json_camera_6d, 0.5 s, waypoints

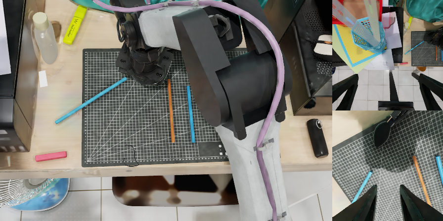R -50 -81 879, -8 22 97, 94 35 0, 34. L -323 -91 435, -14 -7 99, 99 -3 13, 90. Camera 845, 11 -40 -91
{"right": {"position": [-0.050, -0.081, 0.879], "rotation": [0.345, -0.909, 0.235, 0.935, 0.354, -0.004], "gripper": 0.034}, "left": {"position": [-0.323, -0.091, 0.435], "rotation": [-0.016, -0.997, -0.075, 0.991, -0.026, 0.134], "gripper": 0.090}}

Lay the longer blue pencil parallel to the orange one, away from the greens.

{"right": {"position": [-0.131, -0.060, 0.907], "rotation": [0.777, -0.603, 0.178, 0.629, 0.733, -0.260], "gripper": 0.034}, "left": {"position": [-0.323, -0.092, 0.435], "rotation": [-0.016, -0.997, -0.076, 0.991, -0.026, 0.134], "gripper": 0.090}}
